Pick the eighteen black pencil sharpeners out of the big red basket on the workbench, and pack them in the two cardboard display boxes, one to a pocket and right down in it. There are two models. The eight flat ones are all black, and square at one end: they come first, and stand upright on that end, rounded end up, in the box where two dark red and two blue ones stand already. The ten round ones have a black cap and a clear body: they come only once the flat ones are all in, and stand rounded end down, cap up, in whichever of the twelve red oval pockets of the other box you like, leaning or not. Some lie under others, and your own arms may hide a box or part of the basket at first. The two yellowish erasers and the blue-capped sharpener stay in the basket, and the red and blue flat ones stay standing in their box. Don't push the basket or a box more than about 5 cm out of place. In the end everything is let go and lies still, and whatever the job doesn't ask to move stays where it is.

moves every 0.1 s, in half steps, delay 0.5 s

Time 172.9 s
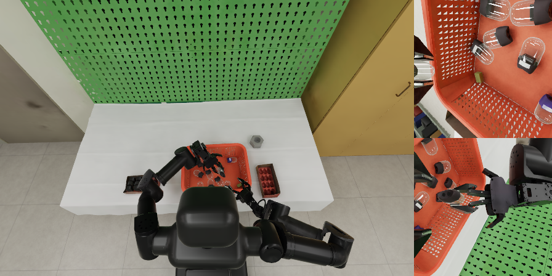C558 R537796357451532581577473558054e630745265 L521807378558574466578461549024e431767336

R499506514502500498500 L516496499496496500490e518510495
R499508516502502496500 L516496499496498500490e518510495
R499506514 L514496497
R499502508 L508498499
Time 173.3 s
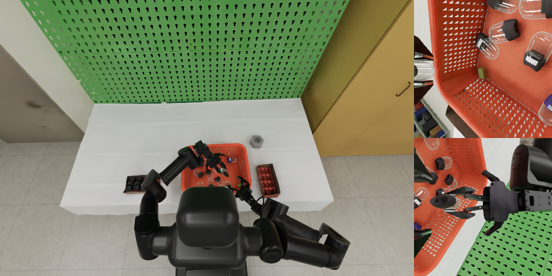C558 R536798361451531581576470557054e628751264 L526807378559572464577465554024e435768336

R502504502
R504506500
R504504500
hold
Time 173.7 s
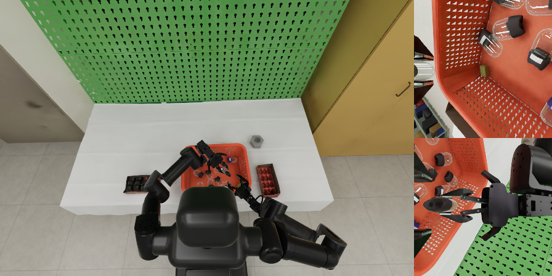C558 R536798363452531582576468557054e626755264 L529806378559572463576467556024e438769336

hold
hold
R495504510499502492500
R491506515499504486500
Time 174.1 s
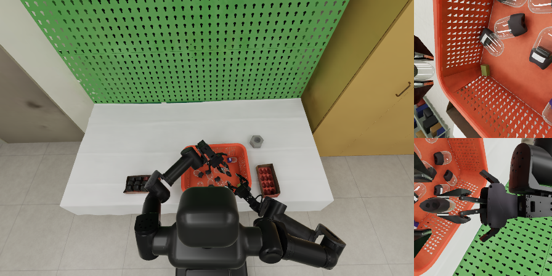C558 R536799364452531582576467556054e625756264 L529806378559571462576467556024e439769336

R485494513501502492500
R487494511500502494500
R489498511501502490500
R487496513501502490500
R485496513499502492500
R485496513501502492500
